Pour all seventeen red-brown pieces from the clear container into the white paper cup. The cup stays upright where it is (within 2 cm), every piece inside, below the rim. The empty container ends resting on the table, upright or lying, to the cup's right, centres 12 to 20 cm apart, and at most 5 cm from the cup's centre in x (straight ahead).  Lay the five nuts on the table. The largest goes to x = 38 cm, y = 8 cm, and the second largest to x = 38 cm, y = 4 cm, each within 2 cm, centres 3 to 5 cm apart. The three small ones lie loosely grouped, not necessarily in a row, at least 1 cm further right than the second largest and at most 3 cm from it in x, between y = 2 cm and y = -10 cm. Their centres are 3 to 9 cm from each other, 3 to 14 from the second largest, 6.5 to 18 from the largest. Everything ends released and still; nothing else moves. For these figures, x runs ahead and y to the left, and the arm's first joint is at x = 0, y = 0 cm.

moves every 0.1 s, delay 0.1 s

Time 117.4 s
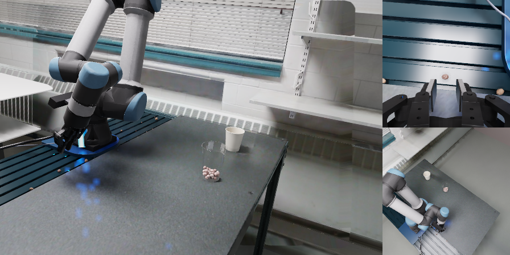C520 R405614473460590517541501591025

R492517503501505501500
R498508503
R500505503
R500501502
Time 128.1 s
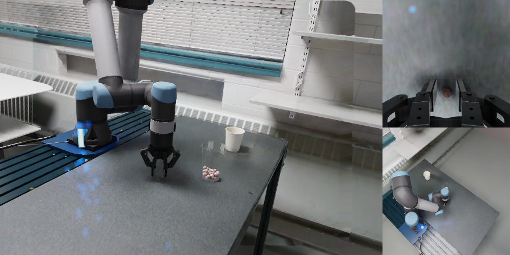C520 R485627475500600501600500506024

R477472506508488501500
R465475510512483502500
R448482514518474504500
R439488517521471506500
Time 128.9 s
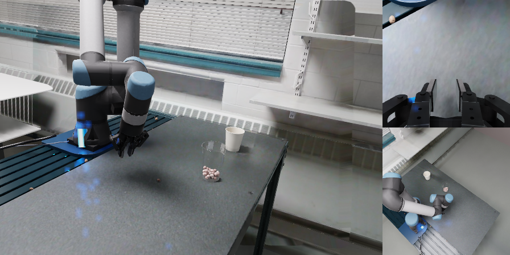C520 R448615486472589535578499563024

R434496517515470517500
R439499516513472516500
R453506514509480512500
R464510511506486509500
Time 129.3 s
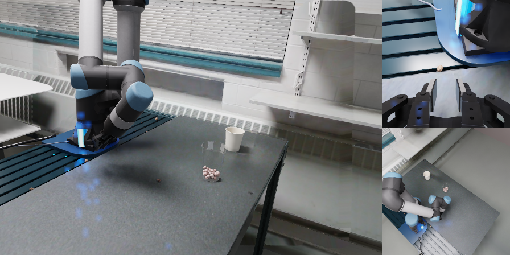C520 R428615491445576535553500585024

R481511506503494505500
R490510504502497502500
R498506501
R498503501
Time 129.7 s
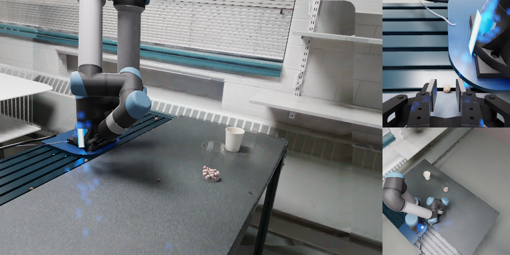C520 R421619494438571532545499589024

hold
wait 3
R498504501
R497508502
R494516504500500501500
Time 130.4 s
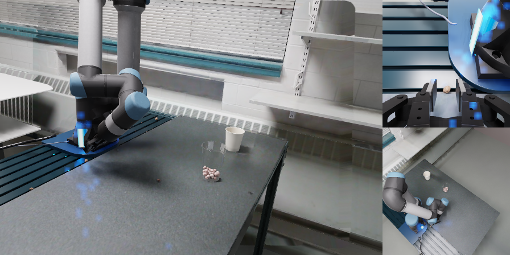C520 R420620494438571533545499589024

R492522505
R491523505
R492520505500499501500
R494514503
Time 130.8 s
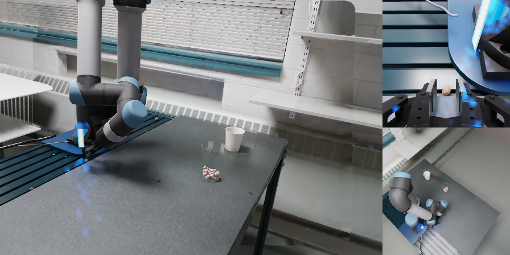C520 R418627495437571532545500589024

R496510503
R498506501
R499503501
hold
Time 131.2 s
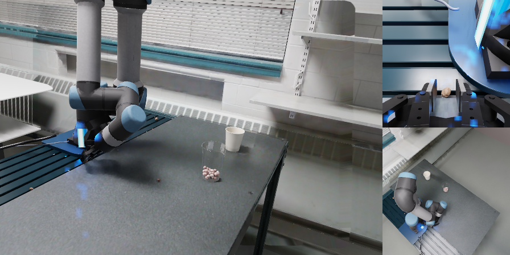C520 R416630496436570532545500589024

hold
hold
hold
R500500500500500500476
R500500500500500500476
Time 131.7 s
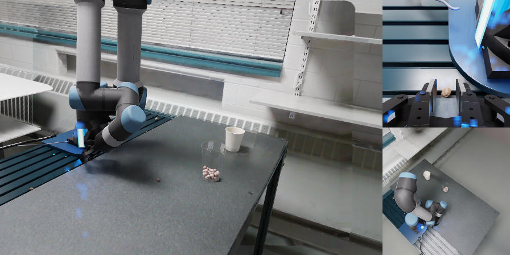C520 R416630496436570532545500589023

R500500500500500500477
R501499500500500500490
R500500500500500500489
R501499500500500500489
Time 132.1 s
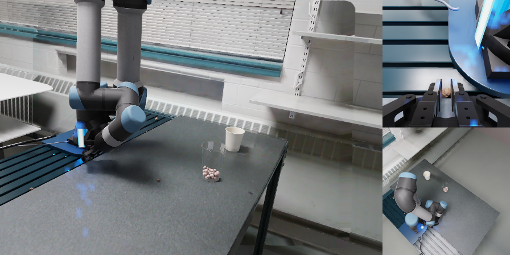C520 R416630496436570532545500589011

hold
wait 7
R501497499
R502495499
R505490498500501500490
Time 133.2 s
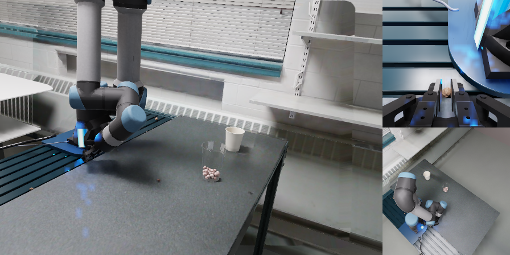C520 R417629496436570532545500589011

R508487497
R515485497500504500490
R520487498500506500490
R526492499500510500490
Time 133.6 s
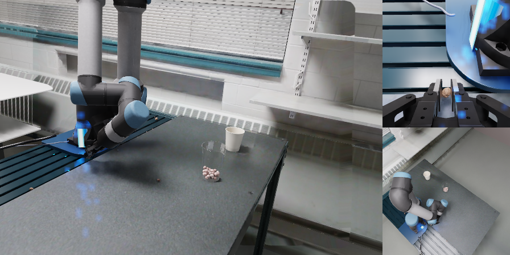C520 R421624495438570535549500587011

R529496500499512500490
R532499501500513500490
R533500502500513500490
R533500502500513500490
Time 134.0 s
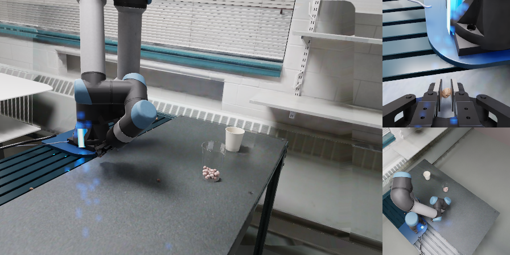C520 R431623495443570543560500580011

R532500502500513500490
R532500502500513500490
R532501502501513500490
R533501502500513500490
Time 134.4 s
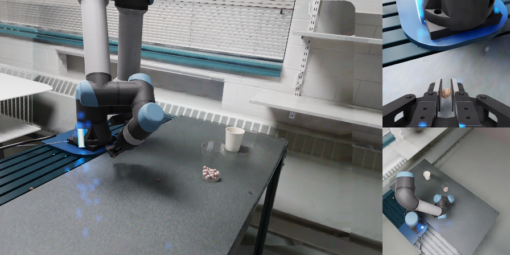C520 R445623496452570552574500567011

R533500501500513500490
R532500501500513500490
R532500502501513500490
R532501502501513500490
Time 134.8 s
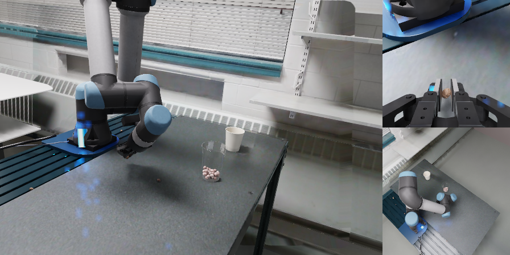C520 R455623496461571559583500556011

R533500502500513500490
R533501501500513500490
R533500502500513501490
R532501502501513501490
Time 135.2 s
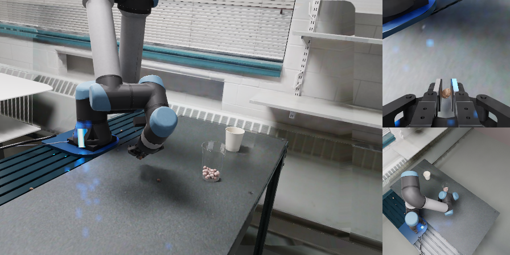C520 R469623497472571565592500539011

R532500502501513500490
R532501501501513500490
R533500501500513500490
R533501501500513500490
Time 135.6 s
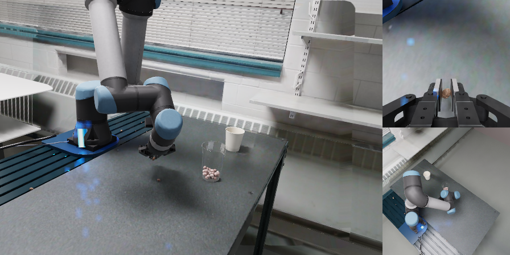C520 R481622497483570569597500523011

R533501501500513500490
R533501501500513500490
R533500501500513500490
R530503501500512500490
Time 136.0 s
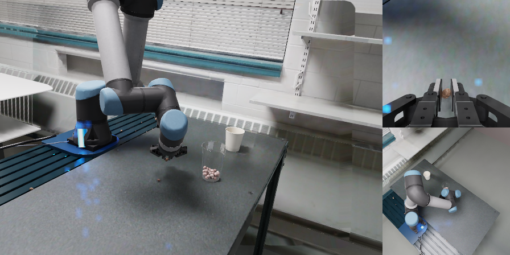C520 R491622498494570571600500509011

R527505501501510500490
R519510501501507500490
R514512501500505500490
R506514500
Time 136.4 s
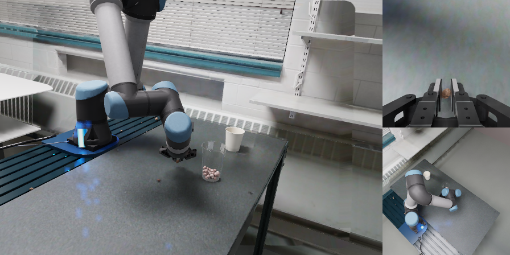C520 R501625498503570571600499496011

R502513501
R499510501
R499507501
R499503501
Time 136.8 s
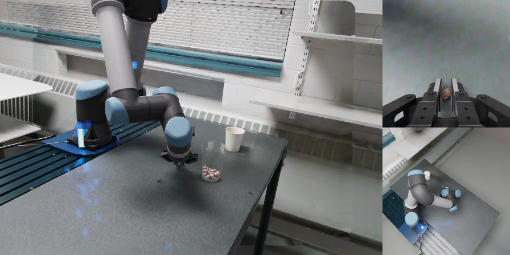C520 R502628498504571571600499495011

R499502501
R499502501
R499502501
hold
hold
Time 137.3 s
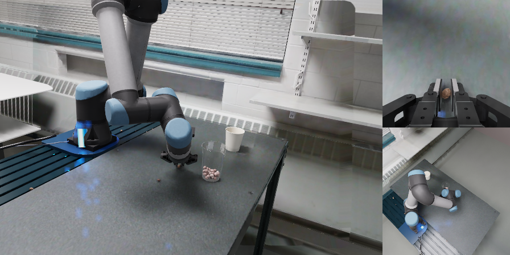C520 R501628498503570571600500495011

R499501500501500500514
R499501501501500500513
R499501501500500500513
hold
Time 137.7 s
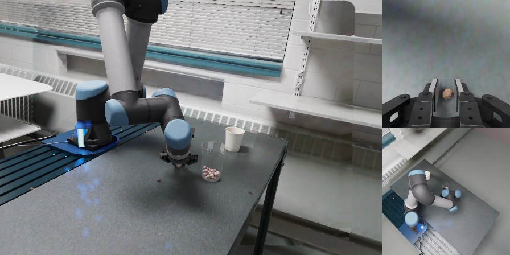C520 R501629498503570571600500495022

hold
hold
hold
hold
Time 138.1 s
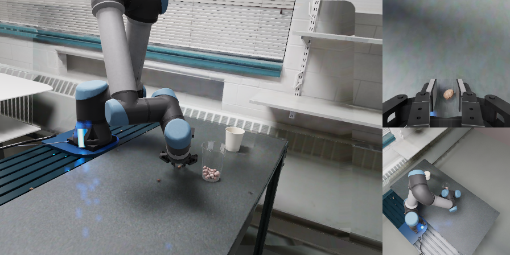C520 R501629498503570571600500495024

R501494497
R500489495
R498481498
R496477503498500500500
R492477520495500500500
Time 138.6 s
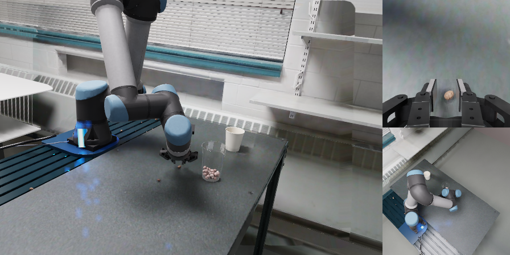C520 R501623498503570571600500495024

R489481535492499501500
R484488555490499501500
R483493565488498501500
R481496573487498500500
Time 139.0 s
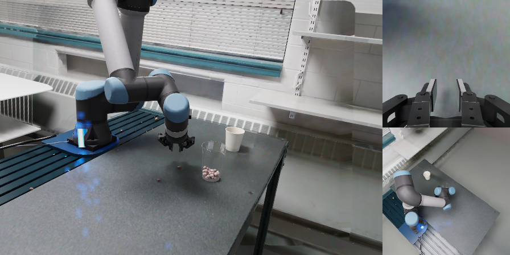C520 R496618512502577564600500496024

R481496573487498500500
R481496573488499500500
R481496572488499500500
R481496572488498500500
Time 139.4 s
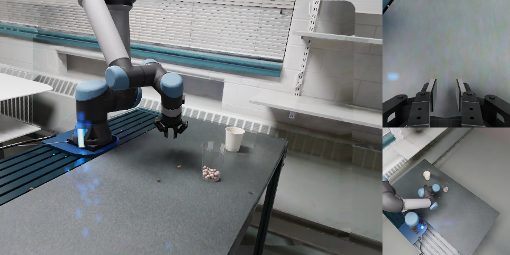C520 R490617539501586551600500498024

R480497573487498500500
R480497574488498500505
R481497573488499500505
R481496573488499500505
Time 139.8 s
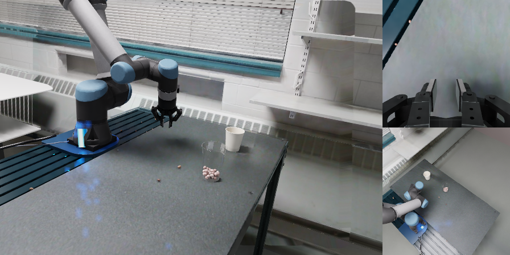C520 R483615566500593537600500501026

R480497573487499500500
R480496573488498500500
R481497572488498500500
R482496572488498500500
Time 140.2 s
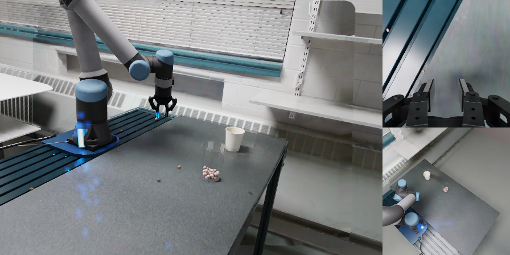C520 R476614592499598522600500503029

R482497573487499499500
R483499568488499499500
R483503563489499499500
R488509546492499500500
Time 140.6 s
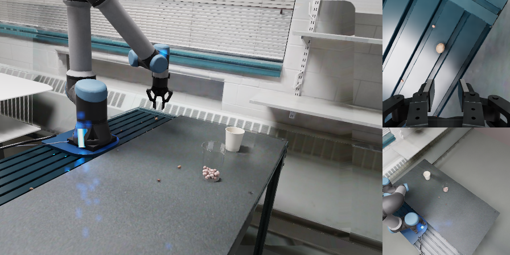C520 R469613621500600505600500505029

R491513534495499500500
R496514516
R498512508
R500507501
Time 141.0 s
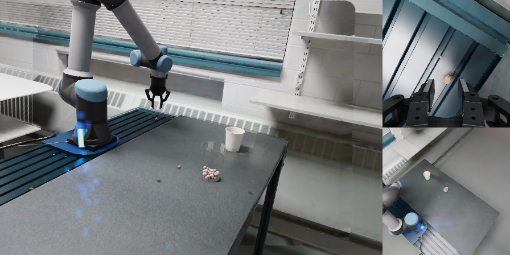C520 R466617629500600501600500506029

R500504500
hold
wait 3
R500504498
R499508497
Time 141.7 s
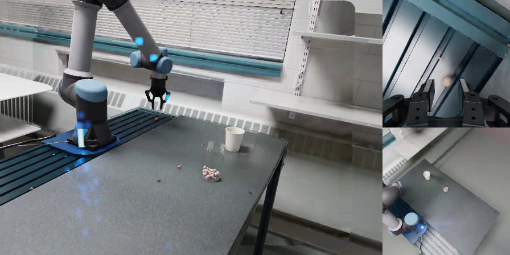C520 R467619629500600500600500506029

R500517494
R502523492
R503524493
R502521495
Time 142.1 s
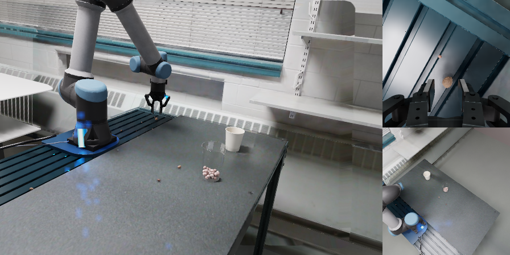C520 R467626627500600500600500506029

R501515498
R501512498
R501507499
R500504499
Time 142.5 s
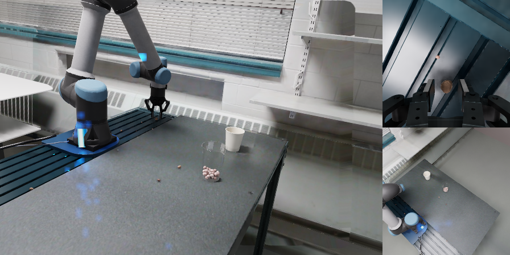C520 R467630627500600500600500506029

hold
hold
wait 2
R501501500499500500471
R501500500499500500471
